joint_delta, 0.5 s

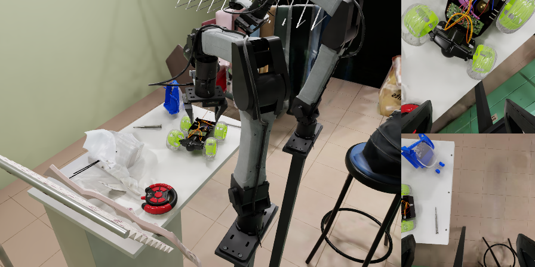R joints -13 78 98 -83 -6 -12, 280 -273 299, 46 1 -89, 2 -100 0, 98. L joints -36 90 80 -76 0 12, 236 60 157, 7 -5 -100, -75 -67 -2, 71. Camera -177 752 670, 43 -70 -58, -85 -52 0

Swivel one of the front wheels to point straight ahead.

L467548485523502542499
